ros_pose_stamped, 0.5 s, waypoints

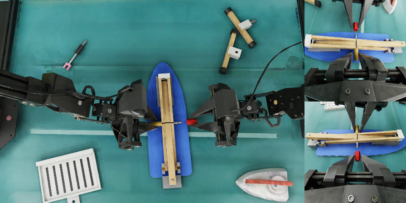R -1 -94 31, -5 82 -58, 100 7 0, 14. L -7 12 32, -4 -75 -66, -99 -6 14, 12. Camera -164 5 799, 27 1 -96, 0 -100 -1
right_pose: {position: {x: -0.0007, y: -0.0941, z: 0.0308}, orientation: {x: -0.607, y: -0.648, z: -0.315, w: 0.337}}
right_gripper: {position: 0.0142}
left_pose: {position: {x: -0.0070, y: 0.0122, z: 0.0317}, orientation: {x: 0.684, y: -0.602, z: 0.255, w: 0.325}}
left_gripper: {position: 0.0115}

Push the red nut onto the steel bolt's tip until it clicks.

right_pose: {position: {x: -0.0021, y: -0.0869, z: 0.0308}, orientation: {x: -0.606, y: -0.654, z: -0.307, w: 0.333}}
right_gripper: {position: 0.0000}
left_pose: {position: {x: -0.0070, y: 0.0120, z: 0.0318}, orientation: {x: 0.683, y: -0.602, z: 0.255, w: 0.325}}
left_gripper: {position: 0.0000}
